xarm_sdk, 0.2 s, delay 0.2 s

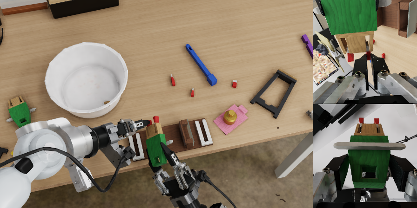R 485 4 148, 85 31 42, 15 63 -76, 52. L 557 11 149, 31 -77 -56, 17 62 -76, 7. Camera 181 80 1010, 44 -11 -89, -24 -97 0
right.set_servo_cartesian([485.4, 4.3, 147.5, -60.8, 29.7, -54.5])
right.set_gripper_position(434)
left.set_servo_cartesian([557.3, 11.1, 148.6, -126.3, 19.0, -171.8])
left.set_gripper_position(60)

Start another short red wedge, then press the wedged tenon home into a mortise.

right.set_servo_cartesian([485.5, 4.0, 147.6, -60.8, 29.7, -54.5])
right.set_gripper_position(96)
left.set_servo_cartesian([555.8, 11.0, 147.1, -126.4, 18.9, -171.9])
left.set_gripper_position(162)
